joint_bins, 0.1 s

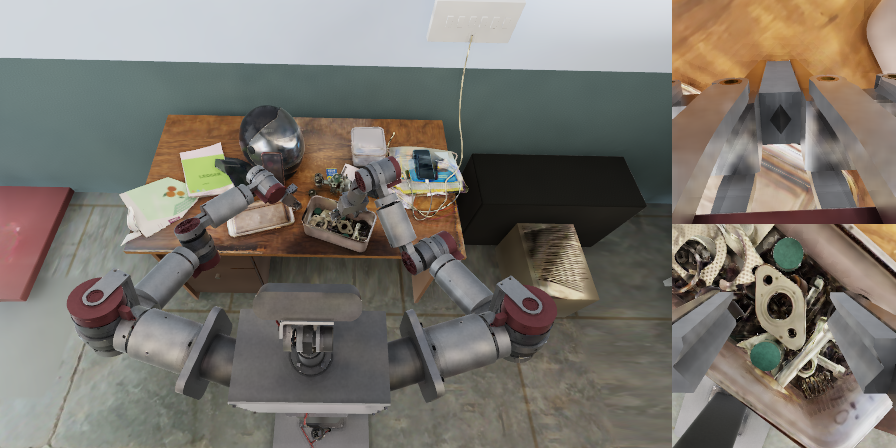R joints 165 -104 -89 -47 -3 105 8, 488 -80 114, 25 9 -96, 34 -94 0, 54. L joints 16 97 -24 -25 -62 60 -3, 594 104 19, 29 -27 -92, -68 -74 0, 0. Camera -179 -34 1234, 50 -1 -87, 1 -100 2

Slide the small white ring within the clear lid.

128 128 128 128 128 128 128 168 128 128 128 127 129 128 127 0
